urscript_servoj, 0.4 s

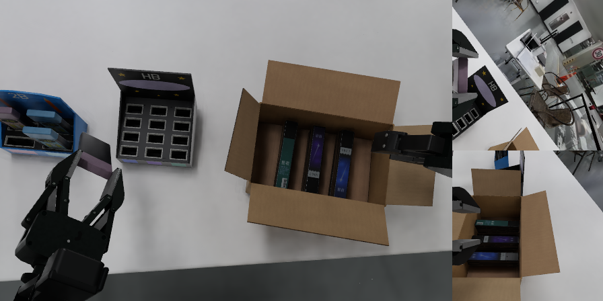R joints -42 -58 41 -93 -143 51 -45, 474 -202 214, 28 52 -81, -12 -81 -57, 35. L joints -26 76 -53 -145 52 30 47, 430 186 270, 92 -20 -34, -35 -81 -47, 45. Camera 326 28 803, 24 -1 -97, 0 -100 0
servoj([-0.7255, -1.0102, 0.7125, -1.6297, -2.4952, 0.8879, -0.7897]) # right
rq_move(172) # right
servoj([-0.4539, 1.3180, -0.9282, -2.5271, 0.9133, 0.5180, 0.8273]) # left
rq_move(148) # left

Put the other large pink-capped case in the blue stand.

servoj([-0.7850, -0.9531, 0.7747, -1.6593, -2.5029, 0.8252, -0.9936]) # right
rq_move(175) # right
servoj([-0.4541, 1.4920, -0.8544, -2.4770, 1.1911, 0.3607, 0.7691]) # left
rq_move(180) # left
